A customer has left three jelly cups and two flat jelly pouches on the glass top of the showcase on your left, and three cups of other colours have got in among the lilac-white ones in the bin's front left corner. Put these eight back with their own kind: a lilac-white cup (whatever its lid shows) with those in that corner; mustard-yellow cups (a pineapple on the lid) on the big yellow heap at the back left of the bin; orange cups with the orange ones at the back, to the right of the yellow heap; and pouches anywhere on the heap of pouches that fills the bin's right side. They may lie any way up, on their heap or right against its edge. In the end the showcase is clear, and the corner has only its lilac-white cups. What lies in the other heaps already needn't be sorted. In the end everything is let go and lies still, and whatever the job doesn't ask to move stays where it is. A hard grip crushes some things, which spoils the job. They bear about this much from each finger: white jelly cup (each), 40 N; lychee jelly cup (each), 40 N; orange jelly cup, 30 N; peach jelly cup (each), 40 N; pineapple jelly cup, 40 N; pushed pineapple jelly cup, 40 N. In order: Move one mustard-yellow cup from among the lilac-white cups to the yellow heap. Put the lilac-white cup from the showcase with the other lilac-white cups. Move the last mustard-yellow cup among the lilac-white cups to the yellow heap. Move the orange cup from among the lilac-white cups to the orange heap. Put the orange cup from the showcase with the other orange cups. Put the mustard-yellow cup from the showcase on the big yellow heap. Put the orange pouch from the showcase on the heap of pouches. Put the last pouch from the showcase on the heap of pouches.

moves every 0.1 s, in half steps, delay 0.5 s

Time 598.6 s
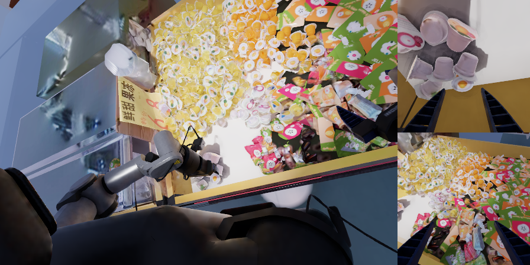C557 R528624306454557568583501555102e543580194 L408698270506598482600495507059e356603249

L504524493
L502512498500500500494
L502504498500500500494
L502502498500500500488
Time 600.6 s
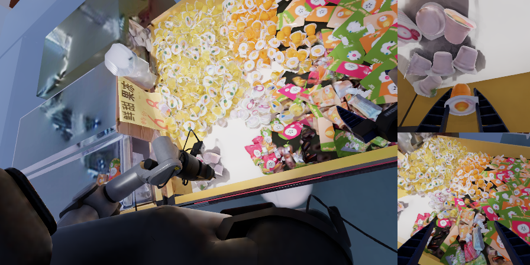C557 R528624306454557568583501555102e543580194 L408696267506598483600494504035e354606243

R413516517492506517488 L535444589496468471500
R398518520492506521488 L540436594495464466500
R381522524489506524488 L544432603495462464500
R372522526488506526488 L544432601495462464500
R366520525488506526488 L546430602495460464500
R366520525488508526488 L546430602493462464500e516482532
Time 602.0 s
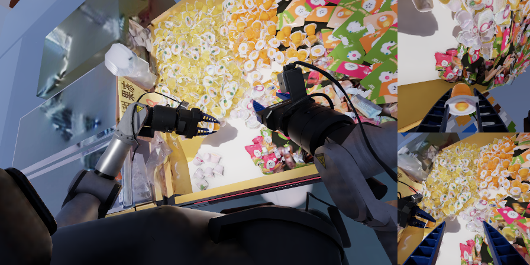C557 R475636318446551567583544534062e532602208 L430664314570571499557446562035e360600255

R464508505497500505500 L513480527498490489500
R487504501 L504492511
hold
hold
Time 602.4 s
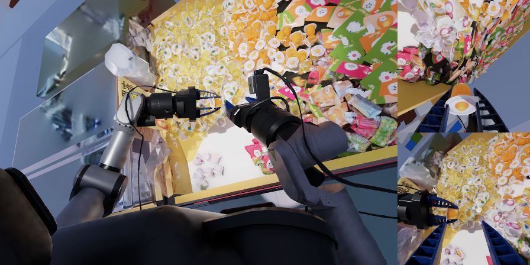C557 R454640323442547567576559525060e516614213 L438652331583555513529439574035e367599260

hold
hold
R480510518
R460520537
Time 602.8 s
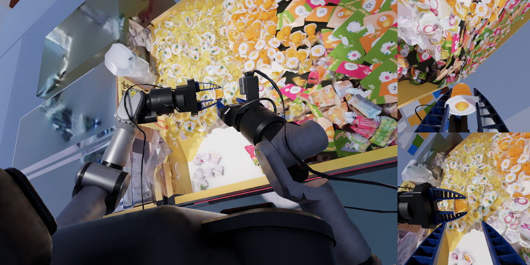C557 R447641324441546567574563523060e514615217 L440648335585550518520438576035e369598261

R455524540e493512552
R460520537501500504500e507506553
R469524532
R471524531
R476518528
R479512522e510500539
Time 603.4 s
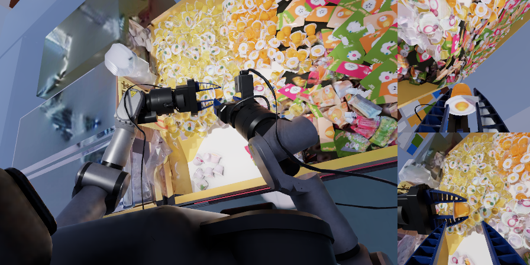C557 R443643328441546567574563522060e511617221 L440648335585549518520438576035e369598261

R489508512500498498494e524496532
R497504504501496496494
R500502500500500498488 Le491492502
R502502500500500500488 Le489492504
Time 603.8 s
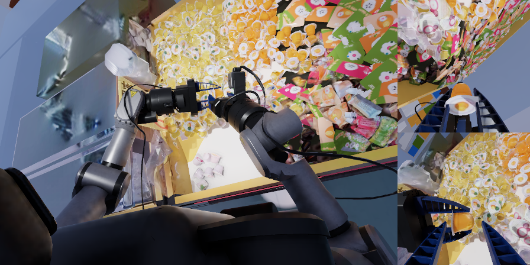C557 R437648335440545567573564523060e510618229 L440648335585549518520438576035e369598261

R500502498500500500488e520494510
R502502500500500500488e524494513
R500500500500498498488
R500500500500500500488
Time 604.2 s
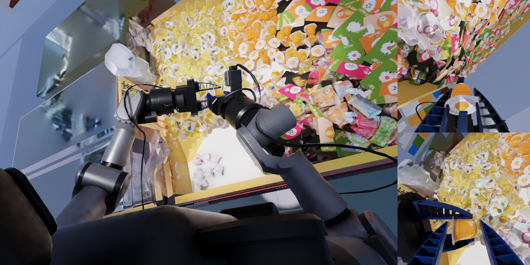C557 R434649337440545567574563523053e512618233 L440648336585549518519438576035e369598261

R500500500500500500488 L502500498500500500522
R500500500500500500488e513496507 L502500498500500500522
R500500500500500500488e514496509 L500500498500500500514
R502498500502498498494
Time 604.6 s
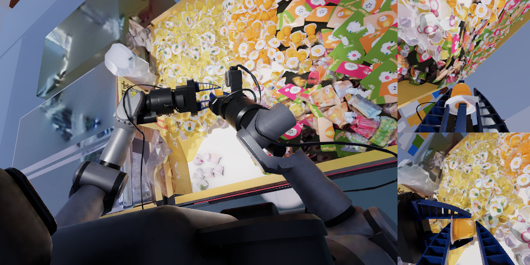C557 R435649337440545567574564523036e514617235 L440648336585549518519438576035e368597262

R502498500502500500494 L485494495
R502498502502500500494 L471486492
R513490488500500500504 L453476490
R524482474 L445468489
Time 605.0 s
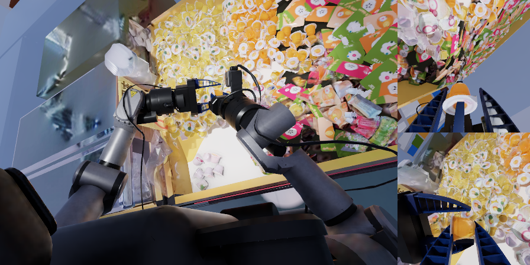C557 R434649337440545566573564522030e515617235 L440648336585549518520438576055e367597261

R521488480 L462480494
R511498494 L488496498e486492499
R504500501
R504500501
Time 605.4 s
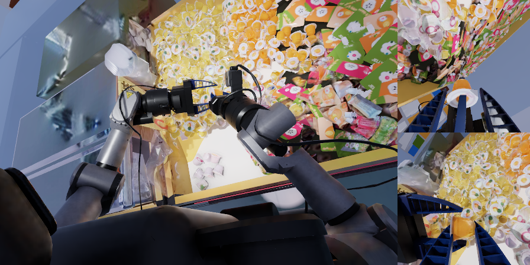C557 R435648336440544567573564523030e516617235 L436646335585550518520438576055e364597260

hold
hold
hold
R504500503
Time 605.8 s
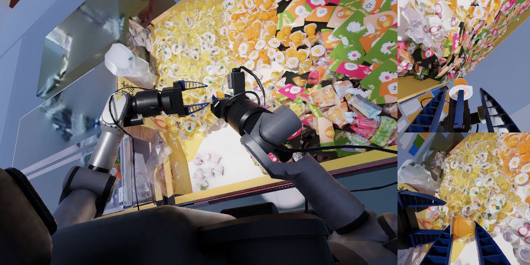C557 R437647333440545566573564523031e519616232 L431643334585549518519438576055e359596258

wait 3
R516524524498504491500 L486494481507510506512
R531548547495508483500 L471488463514518509512
R541564566494512478500 L453486443522524513507
R546572575493514476500 L444484433526530514500
R547578577491516474500 L436482425527534516500
R547578579491516474500 L434478423529534516500
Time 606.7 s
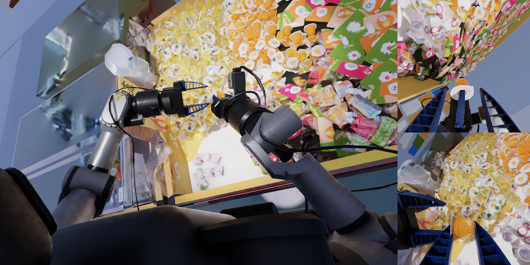C557 R438648334441546567574563523031e518616233 L430642333585550518521438575058e357596258

R545578579491514474500 L433476421531536517500
R547578579491514474500 L433476419531536517500
R539570569492512478500 L431476420531536517500e435452448
R531564559494512480500 L428478422529536516500e438442446
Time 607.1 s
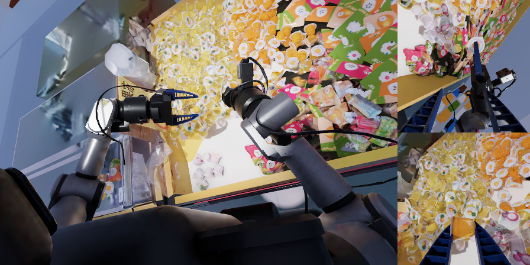C557 R447661347456557569585550513031e513617242 L421639321583555510540429558066e348594252

R517560544497508487500e472476566 L426482425529536518500
R503558533497504493500e479472561 L426482425529536518500
R505560526499498494500 L422480431531536517500
R500560520 L422482435531536517500e459426434
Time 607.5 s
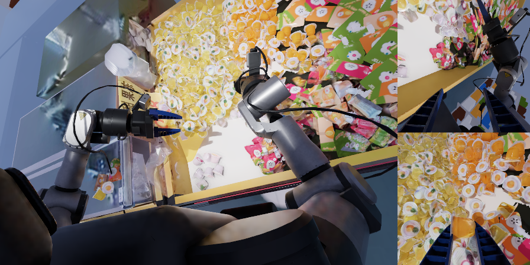C557 R458677363475568569594533501031e505616255 L408633305577563502560425527066e335588242

R494552511 L419482438531534517500e465414433
R492542507 L415484437529534518500
R493520505498500500518 L412486441529534518500
R496508499498500498518 L411486447529534518500
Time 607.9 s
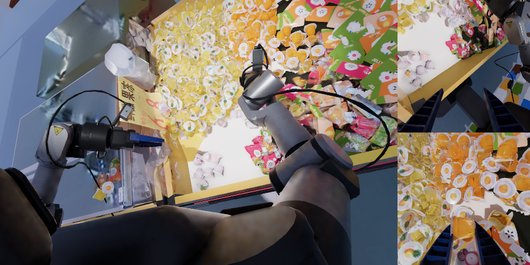C557 R462689372484571569596526496031e498611267 L393629290569572498572431491066e325577231

R494500499500498500512 L409486448529534518500
R495502497 L418486452526528514500e528322471
L441496467514518513500e536346503
L428502465513518517500
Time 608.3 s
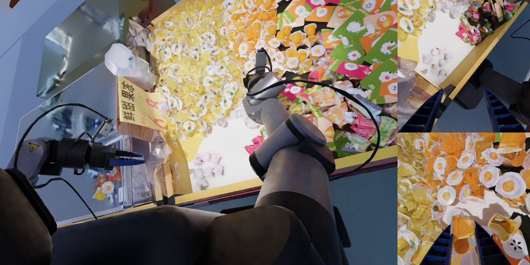C557 R462699374484571569597526496033e490606276 L376625278559580499572446457066e319560217

L452500474512518511500
L429496469516518513500
L415490468528530514500
L396488462531532519500
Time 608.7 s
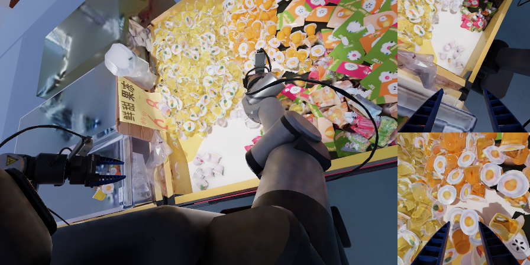C557 R461699374484571568597526496047e489605277 L363621270553585504563463431066e319538207

L398488462531532519500
L401486463529532516500
L411488467526528514500
L422490472524524513500
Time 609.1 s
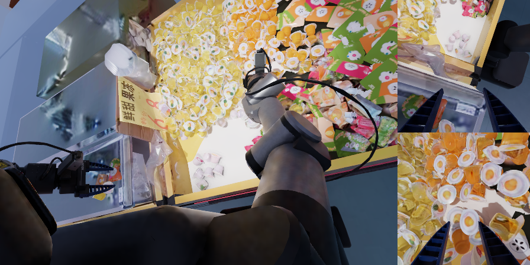C557 R461699374484571568597526496047e489605277 L348621263545589507552480417066e327519208

L439492477518518510500
L451492482515514507500
L473496490507508504500
L491500496
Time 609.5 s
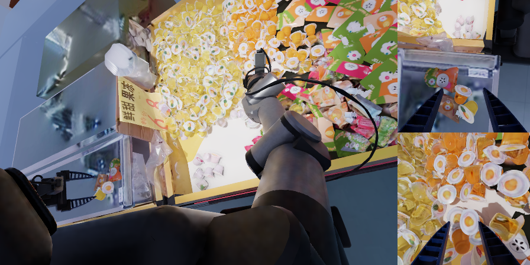C557 R461699374484571568597525496047e489605277 L329619256537591517529506405066e331514201

hold
hold
hold
hold
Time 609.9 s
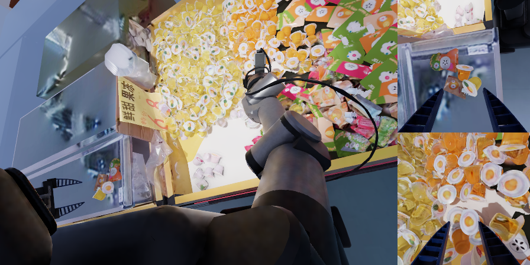C557 R461699374484571568597526496047e489605277 L317617252533591524515520403066e331515197

R503470484 L509524508499500506494
R506440471 L515548515498498510494
R513412456e589548414 L526556514498500508488
R515402446 L522554513498500510489
R514406444 L518548510499500506493
R512410443 L519542508
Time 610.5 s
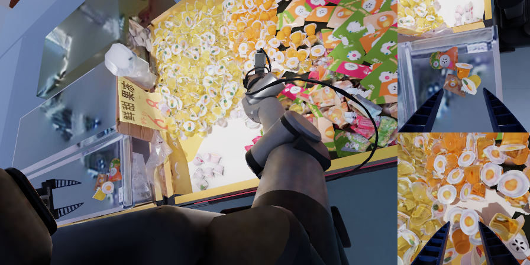C557 R461698374484571568597525497047e491606275 L316618252532592524515520403066e331515197

R513422449 L513540507
R511430455 L512540509
R509462475 L511532506
R506486493 L509524504
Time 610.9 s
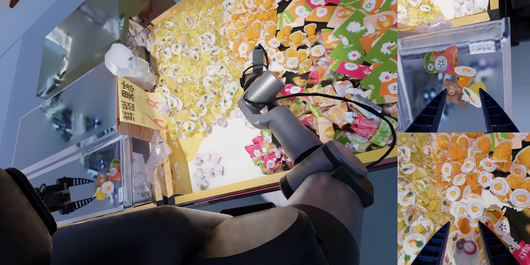C557 R463682365484572568597525496047e505613262 L320628255525594524515520403053e329517199

R504502499 L504514501498500500494
R504500499 L502506500498500500494
R504500499 L500500500500500500488
R504500499 L500500498500500500488
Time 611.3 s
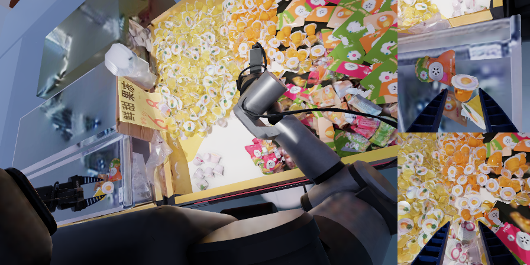C557 R465668356484571568597525497047e512615253 L322636257525594523515520403052e326521201

L500500498500500500488
L500500500500500500488
L504488501500500500488
L508476502500500500488
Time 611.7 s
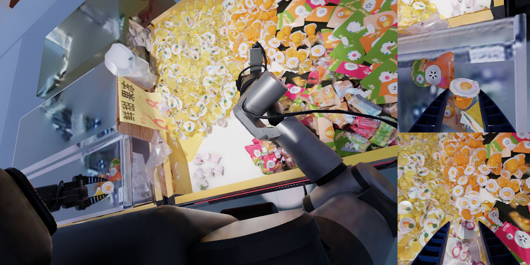C557 R465667356483571568597525497047e513615253 L323638257526594523515520403045e325523202

L513462507500500500488
L515454507500500500494
L516444510502500500494
L518438510502500500494
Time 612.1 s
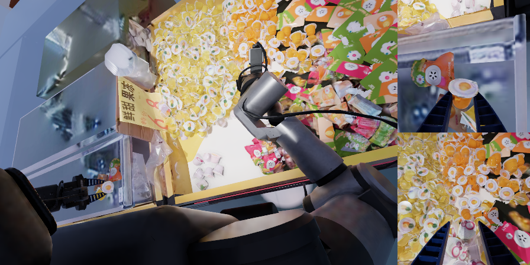C557 R465667356484571568597525497047e513615253 L323638257526594523515520403030e326522202

L513462507500500500504
L505488503
hold
hold
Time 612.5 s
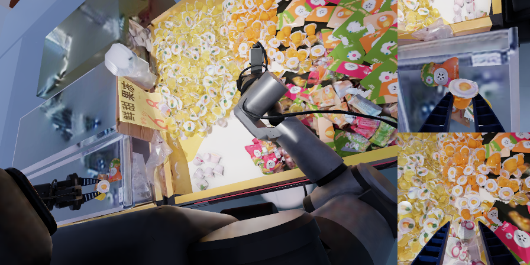C557 R465667356484571568597525497047e513615252 L325630258526594523515519403028e329518201

hold
hold
hold
L532498523503502496500
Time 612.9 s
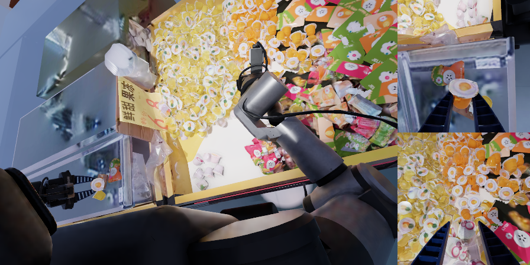C557 R465667356484571568597526497047e513615252 L327624259526594523515520403028e331514200

L562496546506502491500
L591494564509506486500
L602496570510506484500
L612502572510506482500
L612506570512508482500
R490492478497494504516 L615514567512508482500
R481486453495486505516 L615520565512508482500
R478482440494480507510 L618530561512508482500
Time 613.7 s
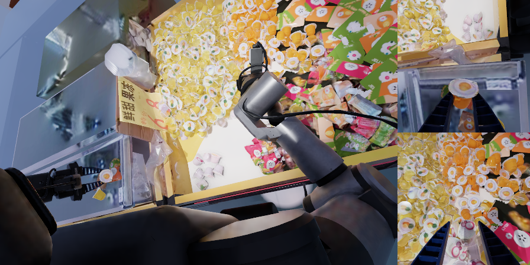C557 R465667356484571568597526497047e513615252 L341623269532591526515522404028e329517202

R477482436494480507500 L618534561512506480500
R479482436494480507500 L619538557512508480500
R475482434494480507500 L616546553512508482500
R477482434494480507500e525494468 L613556546510506482500
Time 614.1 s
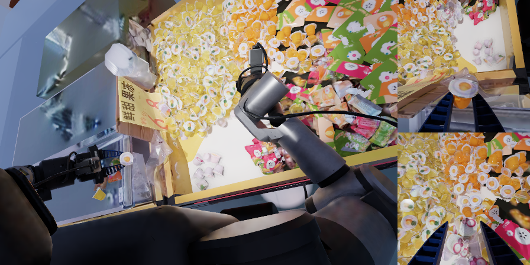C557 R464666353481572567596527499058e515615251 L363626283544584531514527405028e322531207

R475482434494480507500e523494470 L612562542510506482500
R479480436494482509500 L611568537508506481500
R479480436494480507500 L611568537508506481500
R478480438494480507500 L607568537508506481500
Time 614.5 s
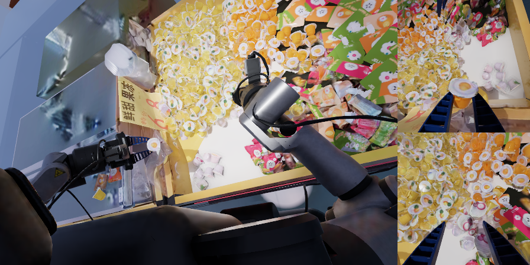C557 R459662340468573560594533511063e522613246 L386634294555575535514533407028e318561214

R478480438494480507500 L605568536508504483500
R479482436494480507500 L594562532507504485500e578580526
R477480434494480509500e519490477 L584554528507504487500e575568522
R477482442496482507500e513492478 L565542522504502489500
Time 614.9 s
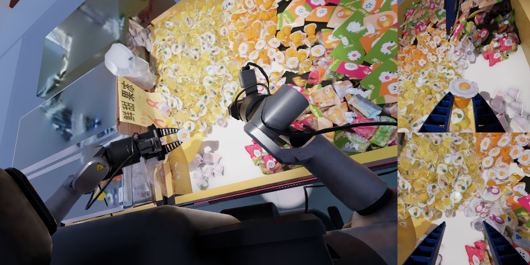C557 R454658327455573551589539522063e528611241 L408647303566565538515538409028e326585223

R484484452497486505500 L554534517502502490500
R491492474497492504500 L529518510
R496498491 L509504504
hold
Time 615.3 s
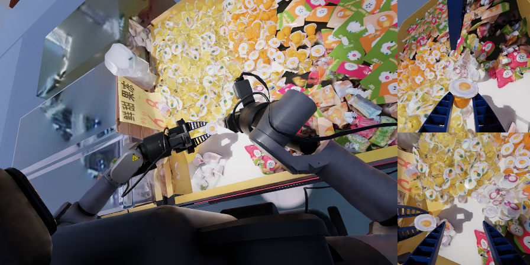C557 R449654314445572541583545532063e533608238 L428659310574555539515543411028e340602230

hold
hold
R484518507
R470536516502498500500
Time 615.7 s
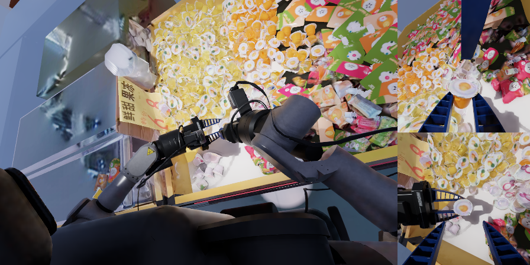C557 R447651306439571535579549538063e535607236 L436665313577550539517543411028e349608232

R461540519
R464538517
R468532516
R470530514
R470528514
R471526512
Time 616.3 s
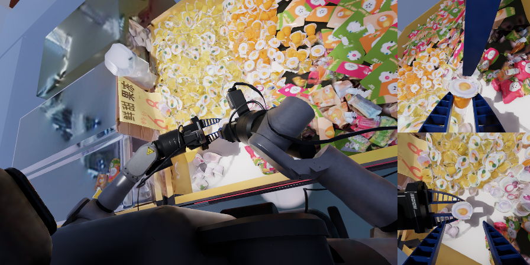C557 R443656308439571535578548539063e532608237 L436665313577550539517543411028e349608232

R478520510
R482516507
R489508504500500500494
R494502501500498502494
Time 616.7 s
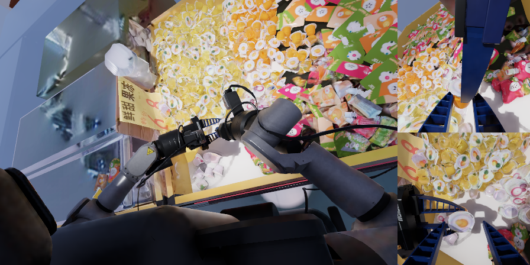C557 R438662311439571535578549539063e527612240 L436665313577550539517543411028e349608232

R496500499500498502488
R500500502500500500488e495504497
R500500502500500498488
R498498502500500500488
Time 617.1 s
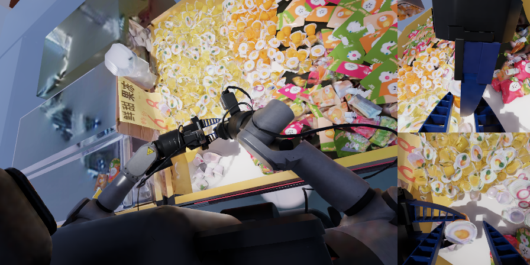C557 R435666313439571535578549539063e523613242 L436665313577550539517543411028e349608232

R498498500500500500488
R500498502502500500488
R502500502502500500488 L500500500502500500522
R502502502500502500488 L500502500500500500522
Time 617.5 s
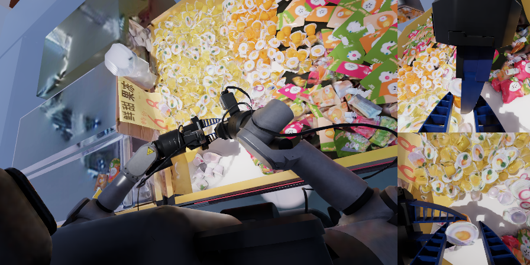C557 R434667313438571534578549539048e523613242 L436665313577550539517543411028e349608232

R502502500500502500488 L500502498500500500515
R500500500500500500494
R498498500500500500494 L489492492
R498498502500500500494 L475482485
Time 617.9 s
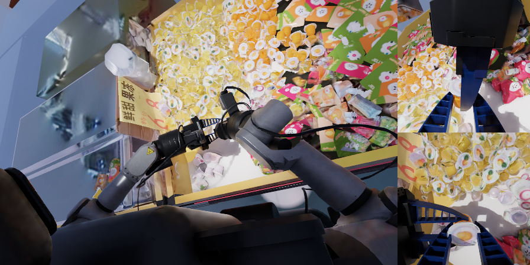C557 R433666313438571534578549540035e522614242 L436665313577550539517543411031e349608232

R509484494500500500504 L457474479
R521470486 L450468475
R518478492 L469480483
R509492498 L489494494
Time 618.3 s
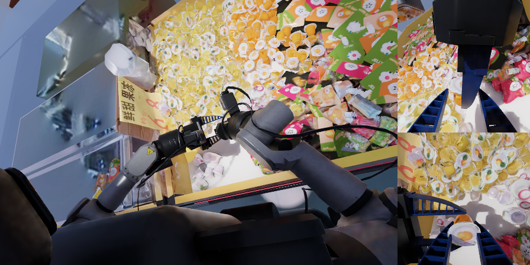C557 R434667313439571535578549539034e523614241 L436665313577550539517544412049e348608232

hold
hold
hold
hold
